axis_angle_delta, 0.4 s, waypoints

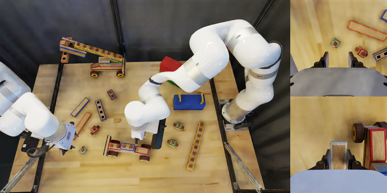R -108 -32 91, 1 -2 -100, -97 23 -1, 31. L -149 268 155, 0 1 -100, 98 -18 0, 44. Camera -350 -63 988, 44 0 -90, -4 -100 -2

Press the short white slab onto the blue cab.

right position: -6.2 5.3 8.1; rotation: 0.28 0.16 0.95 2.9; gripper: 2.0
left position: 0.0 0.0 0.0; gripper: 4.5
